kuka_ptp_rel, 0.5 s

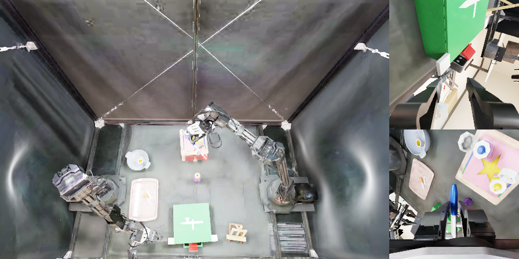R joints -36 29 -39 29 97 -156, 215 2 244, -36 32 -87, 45 -76 -47, 12. L joints -47 0 58 -45 -34 102, -224 143 97, -30 -82 -48, 4 -51 86, 31. Camera -204 20 1248, 43 -2 -90, 0 -100 2

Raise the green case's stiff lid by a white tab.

R: GRIP(0.0)
L: PTP_REL {A1 -0.36, A2 4.94, A3 -0.87, A4 1.99, A5 -4.47, A6 2.60}
L: GRIP(30.2)
